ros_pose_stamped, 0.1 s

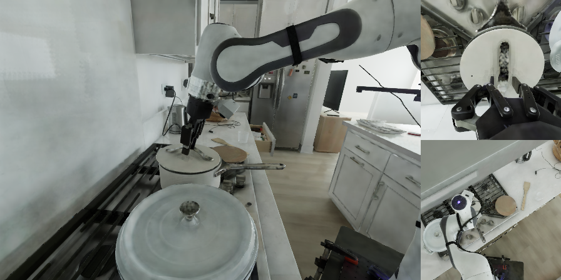R 606 232 194, 21 12 -97, -45 89 1, 44. Camera 196 586 426, 63 -69 -35, -73 -68 3
pose: {position: {x: 0.6063, y: 0.2324, z: 0.1937}, orientation: {x: -0.230, y: 0.966, z: 0.033, w: 0.116}}
gripper: {position: 0.0440}

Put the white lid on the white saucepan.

pose: {position: {x: 0.6063, y: 0.2312, z: 0.2085}, orientation: {x: -0.229, y: 0.966, z: 0.031, w: 0.117}}
gripper: {position: 0.0443}
